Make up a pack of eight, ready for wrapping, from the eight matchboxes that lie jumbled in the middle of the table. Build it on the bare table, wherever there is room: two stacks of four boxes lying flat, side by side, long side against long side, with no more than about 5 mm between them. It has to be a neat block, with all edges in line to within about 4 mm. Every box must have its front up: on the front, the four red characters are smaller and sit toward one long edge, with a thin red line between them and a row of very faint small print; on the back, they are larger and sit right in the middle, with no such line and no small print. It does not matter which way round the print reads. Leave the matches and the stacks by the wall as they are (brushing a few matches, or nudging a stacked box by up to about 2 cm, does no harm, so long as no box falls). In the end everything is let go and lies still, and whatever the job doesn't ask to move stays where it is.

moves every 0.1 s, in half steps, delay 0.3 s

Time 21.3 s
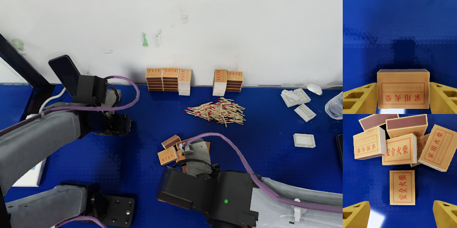C563 R504643279483589543597507525064 L446652321503594535600500491049

hold
hold
hold
R498506502 L500500498498500500514
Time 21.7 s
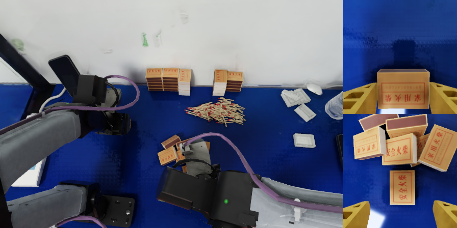C563 R504643279483589543597507524064 L446652322503593536600501491049

R496512504498498498500 L502500498500500500508
R493524507497498494500 L500500496498500500523
R491532513497500492500 L501502494496500500517
R489536515499498492500 L501488488496500500511
R488534521499498494500 L500476482494500499500
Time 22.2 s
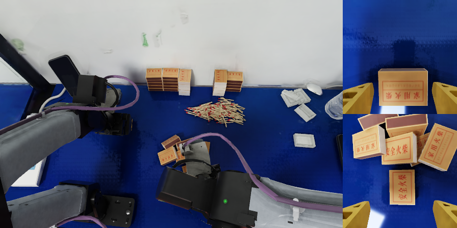C563 R504643278483589543597507524064 L446652322503593536600501491059

R488528521500498496500 L500458480
R490526521500498496500 L501438486
R492520517 L502434500504500498517
R495518516500498498500 L502442504506500499517
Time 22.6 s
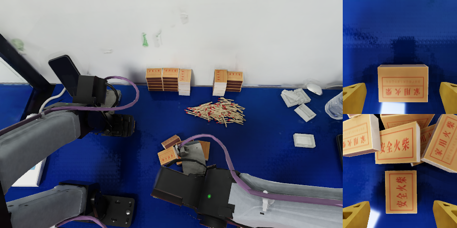C563 R504650279490591540597500524064 L446652320503594534600501491076

R497512512 L502464498502500500509
R497508510 L502474498
R499506508500498500478 L502478500
R499504508500500498478 L502476504
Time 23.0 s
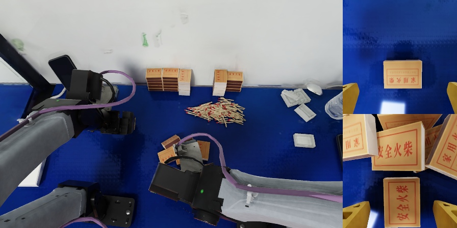C563 R503653281491591540597499524064 L446645320503593536600501491092

R501504508500500498474 L501476506
R501504508500500498485 L503476506
R504500504500500498492 L508476503501498494500
R506498501500500496493 L510482495497494490500
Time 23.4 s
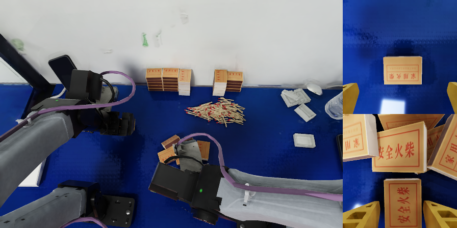C563 R503653281492591540597498524039 L446645319503594534600501491092

R509480491498500496493 L521474488488486475500
R509462483 L534462483483476460500
R500434480496506504490 L549436486477464440500
R484412479495510516490 L560422483472456425500
